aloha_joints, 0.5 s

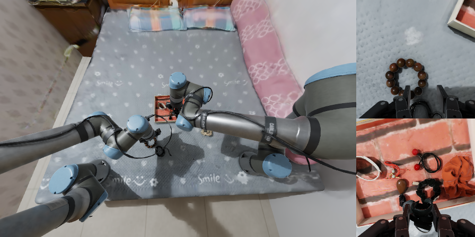R joints -25 -113 -95 -61 91 75, 379 -20 112, 0 0 -100, -18 -98 0, 37. L joints -133 -91 -130 -51 89 -70, 197 147 74, 0 0 -100, 45 -89 0, 45. Camera 72 -3 766, 35 -4 -94, -5 -100 2
[-2.327, -1.590, -2.265, -0.882, 1.557, -1.229, 0.52, -0.440, -1.972, -1.659, -1.072, 1.595, 1.312, 0.42]

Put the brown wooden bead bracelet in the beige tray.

[-2.327, -1.590, -2.265, -0.882, 1.557, -1.229, 0.52, -0.656, -2.194, -1.392, -1.126, 1.595, 1.044, 0.00]
